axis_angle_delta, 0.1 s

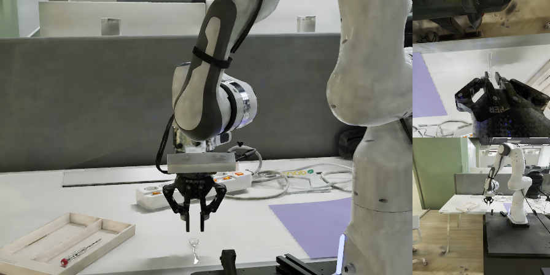R 333 260 62, 0 0 -100, 11 99 0, 26. Camera -945 473 582, 95 -18 -25, -18 -98 0

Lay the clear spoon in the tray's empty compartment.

position: 0.3 0.1 -2.4; rotation: 0.02 -0.02 1.00 2.8; gripper: 2.6
